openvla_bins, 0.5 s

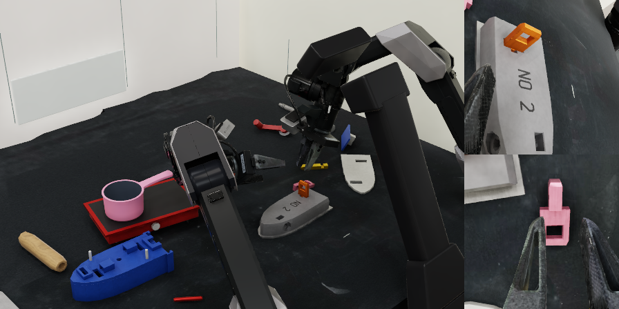R 163 19 1559, -33 91 25, -59 -41 69, 25. L 73 34 1427, 90 2 44, 42 -34 -84, 93. Camera 843, 0 -87 -49

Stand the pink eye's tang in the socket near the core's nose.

127 131 130 129 128 127 69 128 128 128 128 128 128 255
